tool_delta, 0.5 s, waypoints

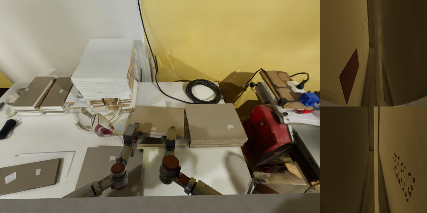R 61 773 462, 14 34 93, 4 -94 34, 38. L -150 774 490, 13 35 93, -4 94 -34, 38. Base. Head 0 50. Camera 909, -1 76 65, 100 1 0

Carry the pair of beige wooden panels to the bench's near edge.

R501509500500500500462 L499492499501500500463 B500500500 E500499
